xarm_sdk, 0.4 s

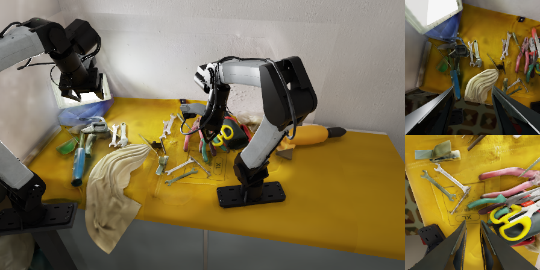R 178 -207 103, 5 17 -98, 93 -36 -2, 26. L 242 145 244, 40 -8 -91, -6 -100 6, 65. Camera -552 -95 696, 78 -10 -62, -13 -99 0
right.set_servo_cartesian([177.9, -206.7, 102.7, -178.9, -10.2, 68.5])
right.set_gripper_position(225)
left.set_servo_cartesian([242.1, 145.1, 244.2, 176.1, -23.6, -1.7])
left.set_gripper_position(564)

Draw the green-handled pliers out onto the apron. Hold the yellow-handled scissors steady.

right.set_servo_cartesian([194.9, -227.0, 112.1, -179.1, -10.0, 57.5])
right.set_gripper_position(227)
left.set_servo_cartesian([232.9, 94.2, 212.8, 174.3, -22.5, -0.2])
left.set_gripper_position(473)
